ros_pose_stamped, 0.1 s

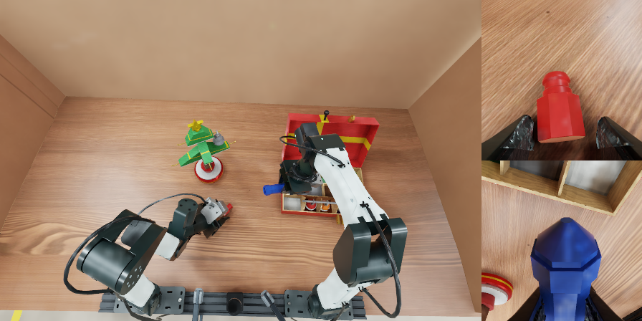R 328 -142 135, -8 34 -94, -97 -24 -1, 27. L 269 56 14, 47 -66 -59, -81 -58 1, 39. Camera 54 -19 862, 45 2 -89, 3 -100 -1
right_pose: {position: {x: 0.3283, y: -0.1417, z: 0.1351}, orientation: {x: -0.776, y: 0.606, z: 0.136, w: 0.112}}
right_gripper: {position: 0.0268}
left_pose: {position: {x: 0.2693, y: 0.0555, z: 0.0136}, orientation: {x: 0.793, y: -0.406, z: 0.403, w: 0.211}}
left_gripper: {position: 0.0386}

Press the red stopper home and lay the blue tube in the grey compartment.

right_gripper: {position: 0.0000}
left_pose: {position: {x: 0.2796, y: 0.0522, z: 0.0174}, orientation: {x: 0.795, y: -0.394, z: 0.411, w: 0.208}}
left_gripper: {position: 0.0395}
